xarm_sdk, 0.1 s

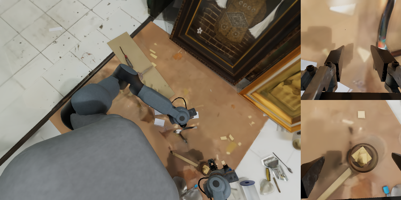R 362 -305 167, 34 -7 -94, -21 -98 -1, 97. L 383 40 82, 19 -5 -98, -22 -98 1, 38. Camera 108 11 1199, 15 23 -96, 84 -55 0
right.set_servo_cartesian([361.8, -305.1, 167.0, -179.6, -20.4, -12.4])
right.set_gripper_position(813)
left.set_servo_cartesian([382.8, 40.0, 81.8, 179.6, -11.4, -12.6])
left.set_gripper_position(322)

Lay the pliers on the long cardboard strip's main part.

right.set_servo_cartesian([356.8, -325.7, 172.5, -179.8, -21.5, -11.7])
right.set_gripper_position(850)
left.set_servo_cartesian([386.1, -5.4, 56.7, 180.3, -10.2, -17.1])
left.set_gripper_position(326)
